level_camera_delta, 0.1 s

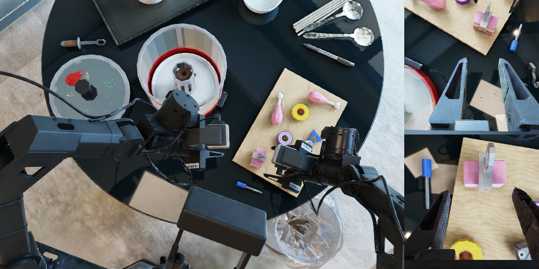R 173 897 80, -63 74 22, 33 0 94, 63. L 36 794 104, 71 71 1, 1 0 -100, 32. Camera 960, 0 99 16, 100 0 0

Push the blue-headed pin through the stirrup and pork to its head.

R500500500500500500501 L510531476500514500499
